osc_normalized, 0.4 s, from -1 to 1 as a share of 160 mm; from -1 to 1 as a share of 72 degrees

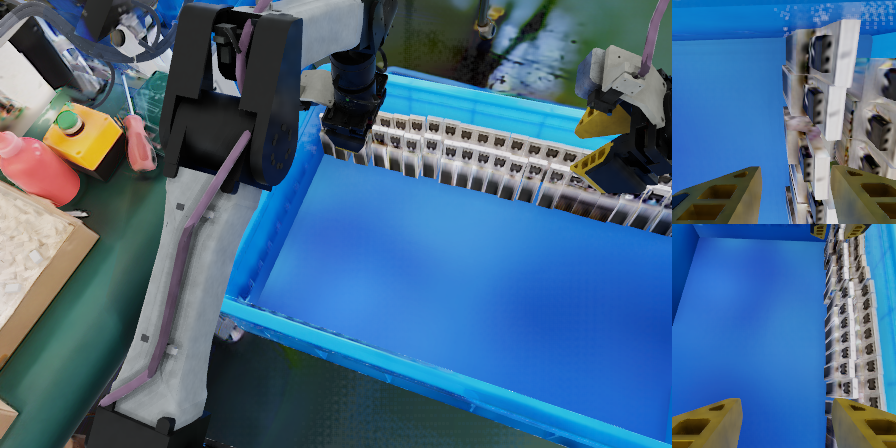R 422 -85 251, 0 71 -71, 100 -1 -1, 46. L 509 211 95, 5 10 -99, 100 -8 4, 36. Camera 56 14 745, 40 25 -88, 28 -95 -14

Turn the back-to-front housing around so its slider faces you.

[-0.030, -0.104, 0.012, -0.001, 0.007, -0.005, 0.03, 0.003, 0.001, 0.364, 0.000, 0.000, 0.000, 0.25]
